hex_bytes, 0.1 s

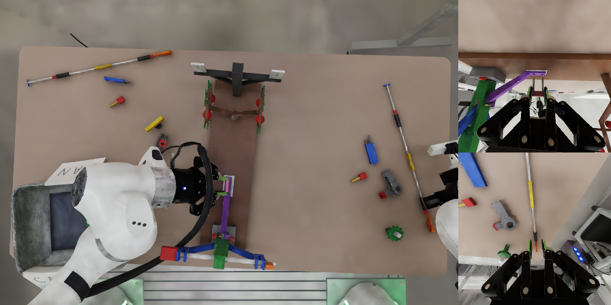R 501 794 -102, 7 96 -25, 96 0 29, 29. L -32 775 -65, 69 72 -5, 9 -2 100, 31. Camera 852, -2 100 2, 100 2 0

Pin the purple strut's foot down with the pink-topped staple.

800800800800800800AAB80F7F980F800800800FFD
